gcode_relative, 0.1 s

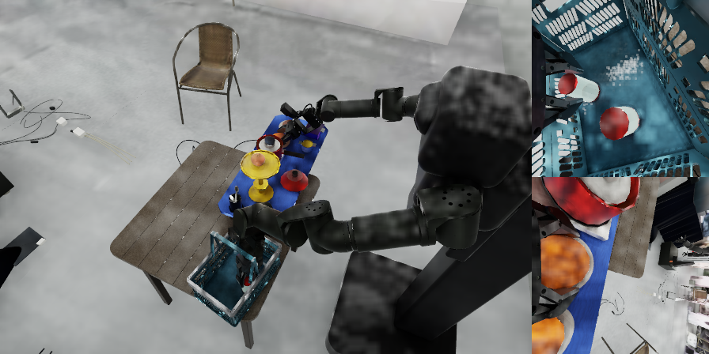R 637 -338 146, 72 18 -67, 24 -97 0, 81. L 485 334 65, -3 34 -94, -56 -79 -27, 42. Camera 228 750 1192, 26 -60 -75, -92 -39 0

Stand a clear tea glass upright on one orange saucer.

T1 G91 G1 X0.0 Y0.0 Z0.0 A0.0 B0.0 C0.0 S45.5
T2 G91 G1 X0.0 Y0.0 Z0.0 A0.0 B0.0 C0.0 S0.0
